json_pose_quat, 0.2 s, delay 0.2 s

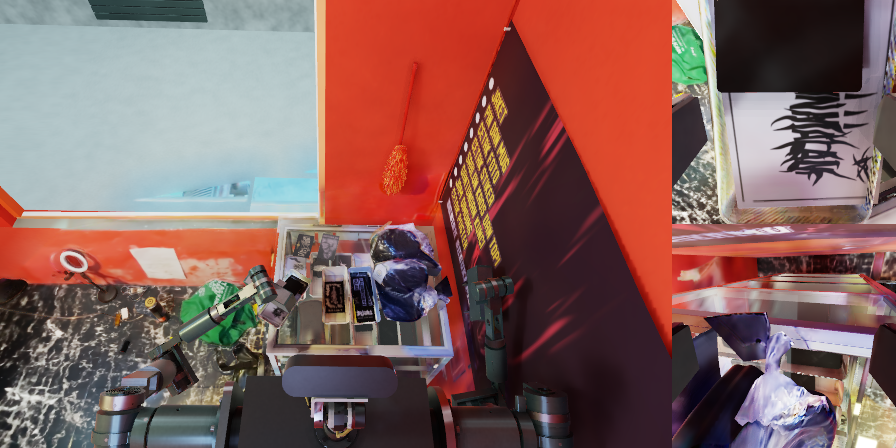R 426 -425 125, 31 0 -95, -95 1 -31, 80. L 433 180 60, 13 -8 -99, -51 -86 0, 78. Camera -100 19 1291, 57 -2 -82, 0 -100 3
{"right": {"position": [0.426, -0.425, 0.125], "rotation": [0.111, -0.694, 0.703, -0.109], "gripper": 0.080}, "left": {"position": [0.433, 0.180, 0.060], "rotation": [0.021, 0.962, -0.263, 0.075], "gripper": 0.078}}

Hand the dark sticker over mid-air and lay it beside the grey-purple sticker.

{"right": {"position": [0.425, -0.425, 0.123]}, "left": {"position": [0.437, 0.178, 0.060], "rotation": [0.033, 0.958, -0.264, 0.112]}}
